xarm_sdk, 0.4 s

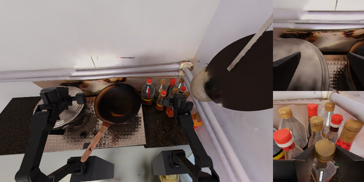R 352 -363 242, 84 -30 -45, -32 -95 2, 30. L 357 307 358, 87 0 -49, 0 -100 0, 86. Camera -60 -62 885, 62 -3 -79, -6 -100 -2
right.set_servo_cartesian([351.7, -362.6, 241.8, 177.5, -63.0, -16.6])
right.set_gripper_position(293)
left.set_servo_cartesian([356.6, 306.8, 357.5, -179.6, -60.7, -0.4])
left.set_gripper_position(850)

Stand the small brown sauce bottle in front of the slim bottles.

right.set_servo_cartesian([353.2, -363.3, 235.4, 177.8, -63.2, -16.8])
right.set_gripper_position(0)
left.set_servo_cartesian([356.6, 306.8, 357.4, -179.6, -60.7, -0.4])
